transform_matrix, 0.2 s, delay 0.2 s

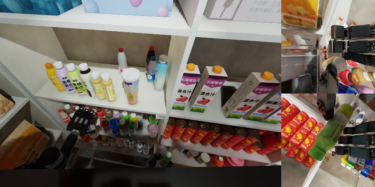R 252 -166 76, 86 -50 -10, -51 -86 -6, 27, tips -112 -59 135, -119 -122 124, -81 -124 122, -49 -131 117. L 428 345 194, -6 35 -94, 85 51 14, 0, tips -108 71 127, -113 116 126, -52 83 93, -31 101 85. Base. Camera 40 0 951, 68 -1 -74, -1 -100 0
right matrix: 0.057 -0.507 0.860 0.252 -0.102 -0.860 -0.500 -0.166 0.993 -0.059 -0.100 0.076; gripper: 0.027; thumb: -0.112 -0.059 0.135; index: -0.119 -0.122 0.124; middle: -0.081 -0.124 0.122; ring: -0.049 -0.131 0.117
left matrix: -0.529 0.847 -0.060 0.428 0.784 0.514 0.347 0.345 0.325 0.136 -0.936 0.194; gripper: 0.000; thumb: -0.108 0.071 0.127; index: -0.113 0.116 0.126; middle: -0.052 0.083 0.093; ring: -0.031 0.101 0.085
base: 0.000 0.000 0.000

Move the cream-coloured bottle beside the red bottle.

right matrix: 0.056 -0.507 0.860 0.252 -0.102 -0.860 -0.500 -0.166 0.993 -0.060 -0.100 0.076; gripper: 0.025; index: -0.119 -0.122 0.125; middle: -0.081 -0.124 0.123; ring: -0.048 -0.130 0.117
left matrix: -0.525 0.849 -0.063 0.436 0.788 0.513 0.341 0.343 0.322 0.129 -0.938 0.190; index: -0.112 0.116 0.126; ring: -0.031 0.102 0.085
